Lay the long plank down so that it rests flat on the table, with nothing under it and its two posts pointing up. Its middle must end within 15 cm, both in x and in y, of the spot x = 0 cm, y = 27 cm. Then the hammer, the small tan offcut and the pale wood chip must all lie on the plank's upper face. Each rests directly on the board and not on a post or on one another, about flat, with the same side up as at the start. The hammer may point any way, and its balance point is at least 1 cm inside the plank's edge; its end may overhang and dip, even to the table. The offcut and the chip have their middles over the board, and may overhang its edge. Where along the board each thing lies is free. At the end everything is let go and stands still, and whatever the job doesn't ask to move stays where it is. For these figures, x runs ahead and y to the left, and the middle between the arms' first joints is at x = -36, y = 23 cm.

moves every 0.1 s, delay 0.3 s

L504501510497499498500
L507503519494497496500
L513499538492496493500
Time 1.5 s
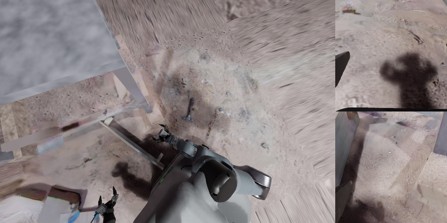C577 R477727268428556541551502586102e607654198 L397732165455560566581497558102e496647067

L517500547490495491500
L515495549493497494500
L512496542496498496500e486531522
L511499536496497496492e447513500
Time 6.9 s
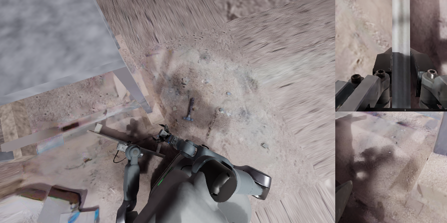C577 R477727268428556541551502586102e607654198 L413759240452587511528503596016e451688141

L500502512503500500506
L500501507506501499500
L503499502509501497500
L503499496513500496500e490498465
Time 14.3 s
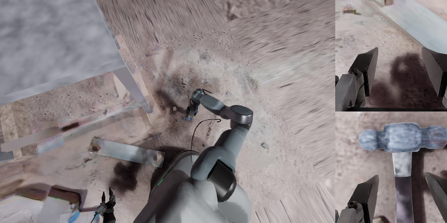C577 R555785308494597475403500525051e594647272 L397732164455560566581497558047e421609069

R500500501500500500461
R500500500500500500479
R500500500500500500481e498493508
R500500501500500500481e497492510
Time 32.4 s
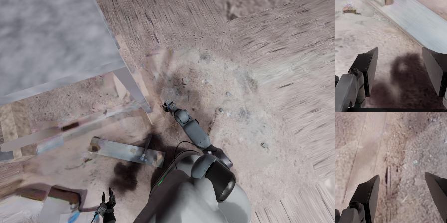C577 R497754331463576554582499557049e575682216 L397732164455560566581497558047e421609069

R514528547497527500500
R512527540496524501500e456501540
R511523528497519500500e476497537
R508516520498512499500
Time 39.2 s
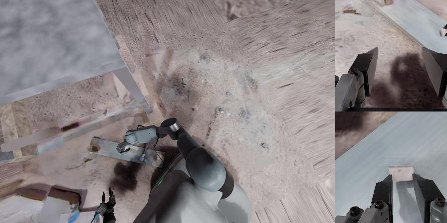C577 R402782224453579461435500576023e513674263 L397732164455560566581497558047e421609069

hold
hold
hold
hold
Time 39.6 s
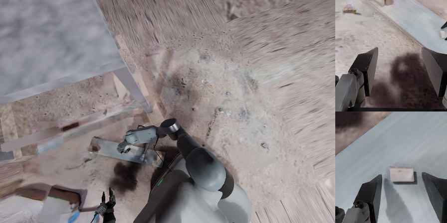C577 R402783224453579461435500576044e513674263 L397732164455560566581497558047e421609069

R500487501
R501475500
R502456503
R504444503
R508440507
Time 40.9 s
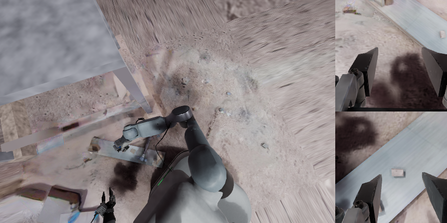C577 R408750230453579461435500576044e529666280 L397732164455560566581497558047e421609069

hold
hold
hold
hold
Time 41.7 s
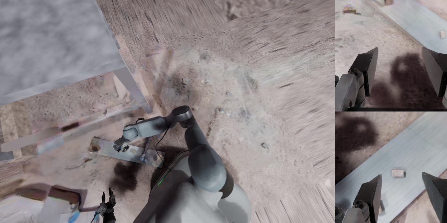C577 R409750230453579461435500576044e529666280 L397732164455560566581497558047e421609069

hold
hold
hold
hold
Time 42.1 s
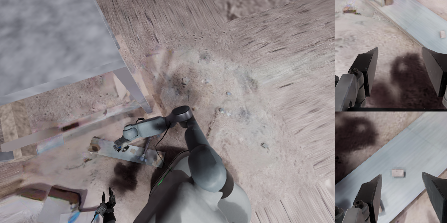C577 R409750230453579461435500576044e529666280 L397732164455560566581497558047e421609069

done
